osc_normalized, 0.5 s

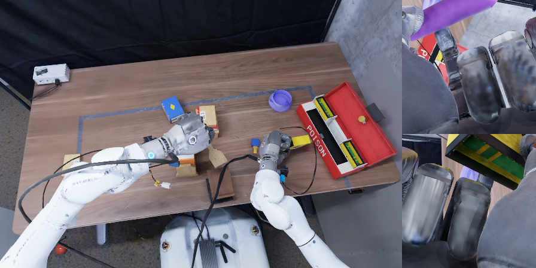R 462 -311 108, 14 -89 -44, -97 -3 -24, 27, tips -52 -147 238, -49 -184 239, -25 -147 137, -3 -149 134, 15 -155 126. L 465 20 326, 72 -15 -68, 23 -87 43, 13, tips -66 156 224, -70 181 226, -35 153 129, -16 156 127, 5 164 120. Camera 117 77 1038, 43 -8 -90, -18 -98 0

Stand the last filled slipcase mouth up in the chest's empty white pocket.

[0.012, -0.125, 0.064, 0.176, -0.135, -0.174, 1.00, 0.000, 0.000, 0.000, 0.000, 0.000, 0.000, 0.000, 0.000, 0.000, 0.000, 0.000, 0.000, 0.000, 0.000, 0.000, -0.046, -0.300, -0.194, -0.065, 0.247, 0.110, 1.00, 0.000, 0.000, 0.000, 0.000, 0.000, 0.000, 0.000, 0.000, 0.000, 0.000, 0.000, 0.000, 0.000, 0.000, 0.000]
